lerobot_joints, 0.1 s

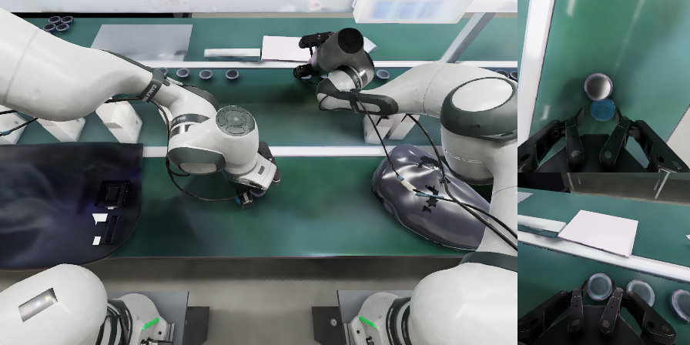R joints -27 84 53 -64 -85 153 28, 868 -194 20, 58 15 -80, 25 -97 0, 53. L joints 38 45 -65 -142 73 136 -17, 344 53 19, 1 3 -100, -94 -34 -2, 69. Camera 62 3 704, 46 -1 -89, -1 -100 0
{"right_j1.pos": -26.8, "right_j2.pos": 83.6, "right_j3.pos": 53.5, "right_j4.pos": -64.3, "right_j5.pos": -85.0, "right_j6.pos": 153.4, "right_j7.pos": 28.3, "right_grip.pos": 60, "left_j1.pos": 37.5, "left_j2.pos": 44.7, "left_j3.pos": -64.8, "left_j4.pos": -142.4, "left_j5.pos": 73.3, "left_j6.pos": 136.4, "left_j7.pos": -17.3, "left_grip.pos": 78}

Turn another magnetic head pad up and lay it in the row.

{"right_j1.pos": -25.3, "right_j2.pos": 85.0, "right_j3.pos": 53.4, "right_j4.pos": -61.4, "right_j5.pos": -84.9, "right_j6.pos": 154.2, "right_j7.pos": 27.4, "right_grip.pos": 14, "left_j1.pos": 36.4, "left_j2.pos": 46.3, "left_j3.pos": -63.6, "left_j4.pos": -142.0, "left_j5.pos": 73.9, "left_j6.pos": 137.1, "left_j7.pos": -18.1, "left_grip.pos": 79}
